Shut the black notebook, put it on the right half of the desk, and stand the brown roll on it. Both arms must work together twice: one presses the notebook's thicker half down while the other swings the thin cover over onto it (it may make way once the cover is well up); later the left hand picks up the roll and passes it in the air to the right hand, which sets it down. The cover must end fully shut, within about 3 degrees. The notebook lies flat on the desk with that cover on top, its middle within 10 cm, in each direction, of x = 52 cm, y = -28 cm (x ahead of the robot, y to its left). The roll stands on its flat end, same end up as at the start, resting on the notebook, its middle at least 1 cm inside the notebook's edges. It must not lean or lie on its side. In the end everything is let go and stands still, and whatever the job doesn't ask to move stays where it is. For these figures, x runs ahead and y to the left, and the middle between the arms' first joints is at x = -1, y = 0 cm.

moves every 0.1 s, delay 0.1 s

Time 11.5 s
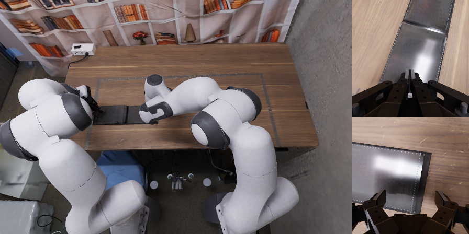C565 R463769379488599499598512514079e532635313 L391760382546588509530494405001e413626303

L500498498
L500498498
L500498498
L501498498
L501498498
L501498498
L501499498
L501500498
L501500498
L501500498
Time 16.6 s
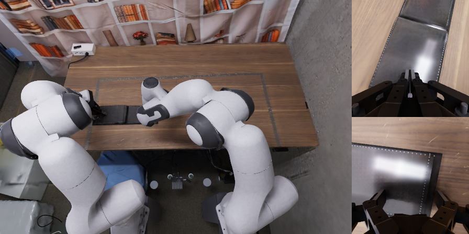C565 R459773379489599499599511512079e529639314 L393767380548587510531495405001e411628305

R482509501 L506537489498501502499
R480509501 L507538488497501502499
R480509501 L507537488497501502499
R480509501 L507537488497501502499
R480509501 L507537488497501502499
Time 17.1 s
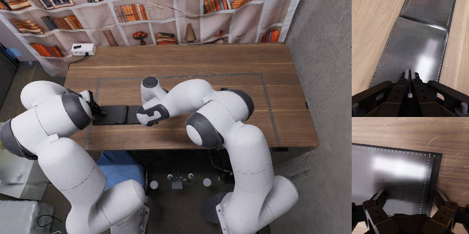C565 R459774379490599499599510512079e529639314 L393767380547587512531496405001e411628305

R480509501 L507537488496501501499
R480509501 L507537488496501501499
R480509501 L507537488496501501499
R480509501 L507537488496501501499
R480509501 L507537488496501501499
R481500496502500502500 L507537488496501501499
R482491491504500502500 L507537488496501501499
R482485488507499503500 L507537488496501501499
R482479485510499503500 L507537488496501501499
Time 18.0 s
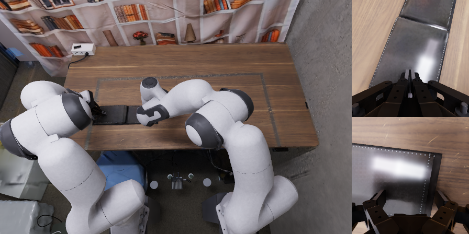C565 R459774379490600500599510512079e529639314 L393767380547588512531496405001e411628304

R481475485512498504500 L507537488496501501499
R481472485513498504500 L507537488496501501499
R480471485513498505500 L507537488496502501499
R480471486512498505500 L507537488496502501499
R479472486512499505500 L507537488496502501499
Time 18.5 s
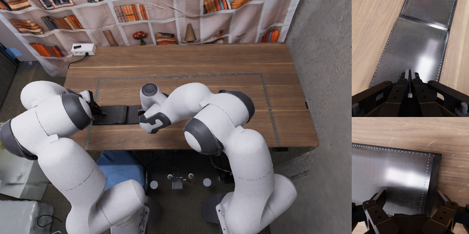C565 R459770379489599513598509515079e527635309 L393767380547588512531496405001e411628304

R478473487513500505500 L507537488496501501499
R478471490513509509500 L507537488496501501499
R478469494513518512500 L507537488496501501499
R479463496513523516500 L507537488496501501499
R481458497513524518500 L507537488496501501499
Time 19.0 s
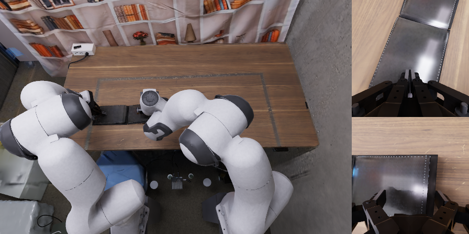C565 R458764380486595527599512509079e524631302 L393767380547588512531496405001e411628304

R477451495511517520500 L507537488496501501499
R473445493509510521500 L507537488496501501499
R464443492502500519500 L507537488496501501499
R466455491500498515500 L507537488496501501499
R468458492495494512500 L507537488496502501499
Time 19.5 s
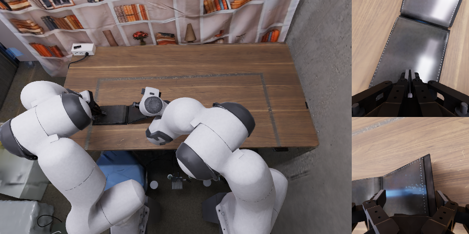C565 R451749380473587542594533493079e522625293 L392767380547588512531496405001e411628304

R482468498496494507500 L507537488496502501499
R479469509496493503468 L507537488496502501499
R476468520497492499468 L507537488496502501499
R460466516501496494460 L507537488496502501499
R446466508505500492474 L507537488496502501499
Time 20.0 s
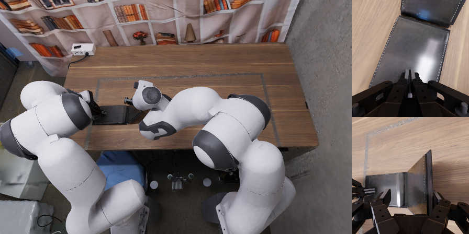C565 R441737381463586536592540499056e531623296 L392767380547588512531496405001e411628304

R441477499509502489487 L500517500496502501499
R441490494510504488500 L494497511496502501499
R451504496510504488504 L482473510496502501499
R462514502510504488506 L469450510496502502499
R465519509510504487515 L447441501497502505514
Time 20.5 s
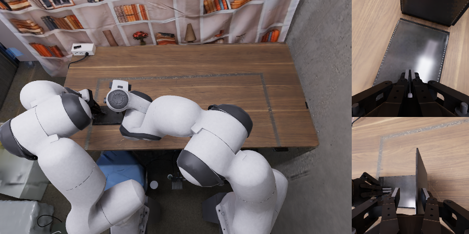C565 R422729377474586545596528502039e520625289 L392764382548587511530496405001e411627303

R463520512510504487509 L431440491498502508513
R457522513511504487520 L421449482498503511529
R452525512511503488512 L418460477497503512517
R452531513512503490522 L418467477497504512531
R454537514513503492512 L418471478498506513518
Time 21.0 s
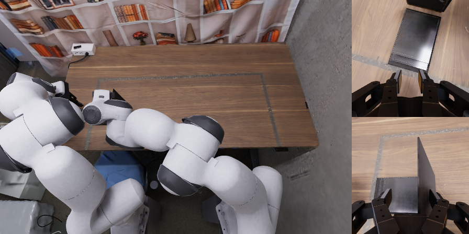C565 R409737376489583555599512502062e505638286 L367742377539591511528499404029e411621295

R459541516511503493520 L418471480498507513531
R463543517508502493511 L417470480498507513518
R465540516505502494512 L431475484497506511522
R467537515503502496500 L444480488497505509509
R469532512502502499500 L465491494496504506506
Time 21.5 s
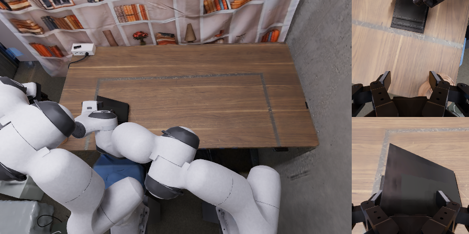C565 R396753378496577563600503502084e493658286 L340730368527596511523504403065e407620291

R470527509 L480499498496503504500
R472517508499502505500 L489505500496503503500
R472508507498502507500 L491507500496503503500
R480488506497502509500 L491507500495502503500
R487471504497502511500 L491507500495502503500
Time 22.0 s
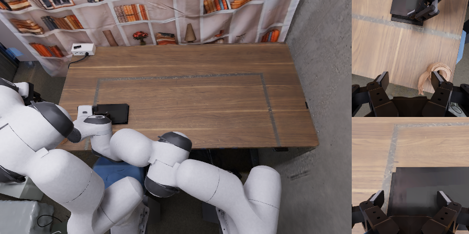C565 R386761379495575566600505502085e490674289 L335727367525596511522505402068e406621291

R509461502494506512500 L492505502496501502500
R528456499490510514500 L494504503
R555460496485514514500 L503506506498501502500
R573465492482516515500 L512509507499501503500
R586476487480517516500 L529518512499504505500
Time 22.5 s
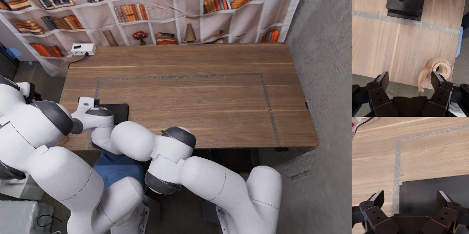C565 R389749384488576564598521494085e493664290 L334730367523597506518502402068e405622293

R592485482480517516500 L543527517499505508500
R594491479480516516500 L555534519500507509500
R592493478480516516500 L562537520500508510500
R590492478480516517500 L563537518500508510500
R588490480481516517500 L561535516501508510500
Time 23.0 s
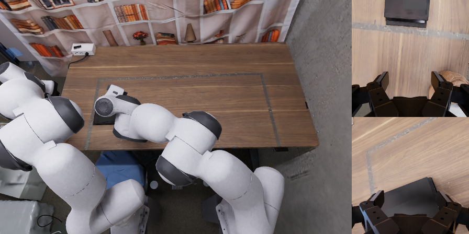C565 R415745386485584552590533473085e506641292 L346739376516599502510501400068e410623297

R586488481482516517500 L552537511501506509500
R585487483484515516500 L544541507501505509500
R584486484484514516500 L530546500501502508500
R584486485485514516500 L521550497501500507500
R584485486486514516500 L511544494501499505500
